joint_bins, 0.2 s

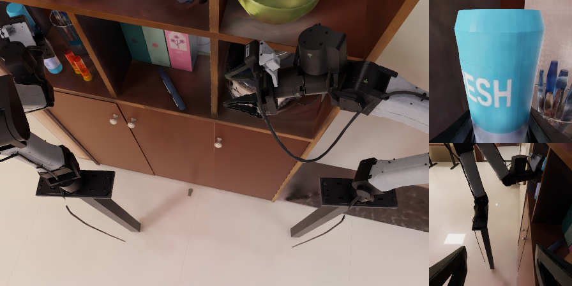R joints 64 69 70 -20 -23 -7, 108 -24 348, 2 95 -31, 100 -3 -2, 65. L joints 20 83 24 56 0 1, 384 536 189, 94 33 -5, 33 -94 -1, 44. Camera -253 0 918, 39 1 -92, 3 -100 0

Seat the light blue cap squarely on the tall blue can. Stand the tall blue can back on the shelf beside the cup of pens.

128 128 128 128 128 128 172 128 132 129 132 129 128 99
